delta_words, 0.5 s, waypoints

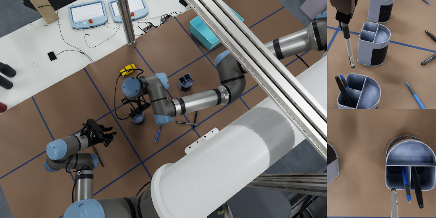R -163 1092 409, -10 97 20, -85 2 -53, 10. L -265 1077 223, 55 74 39, 68 -11 -73, 32. Camera 1361, 0 95 30, 100 0 0

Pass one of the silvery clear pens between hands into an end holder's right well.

R up 1 near 1 close 10 L left 73 down 127 near 80 tipnear 30 ccw 45 tipleft 2 close 1
